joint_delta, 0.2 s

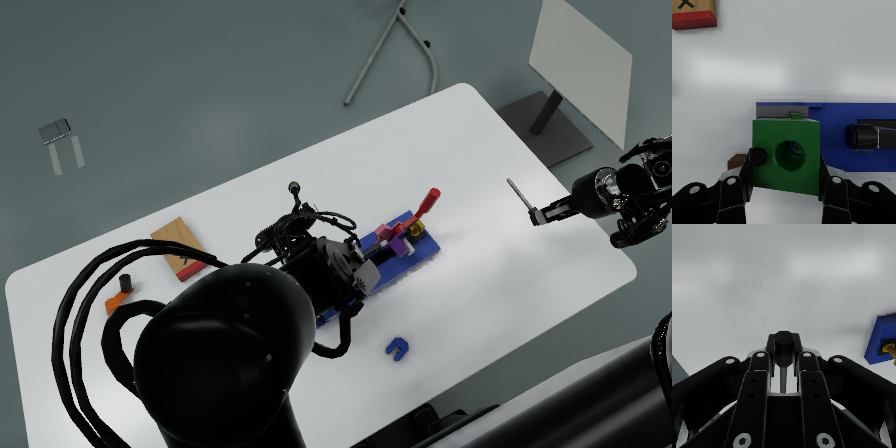R joints 73 -74 -16 104 126 -30 16, 307 -357 91, 28 17 -95, 3 98 18, 18. L joints -122 1 52 -95 -19 -3 27, 378 111 126, 30 3 -95, 10 -99 0, 49. Camera 136 167 847, 40 -20 -89, -45 -89 0

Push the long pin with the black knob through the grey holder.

R499499501530503514500482 L500500500500500500500458
